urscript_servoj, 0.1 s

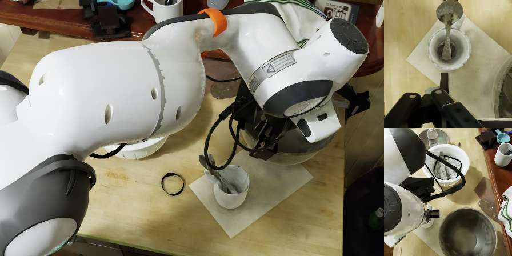R joints -11 2 -25 -115 12 106 42, 439 -265 251, -3 27 -96, 99 11 0, 60. Camera -53 -310 1025, 51 20 -84, 37 -93 0
servoj([-0.1985, 0.0283, -0.4430, -2.0126, 0.2142, 1.8550, 0.7297])
rq_move(80)

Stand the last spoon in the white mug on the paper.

servoj([-0.1931, 0.0187, -0.4433, -2.0200, 0.2073, 1.8619, 0.7379])
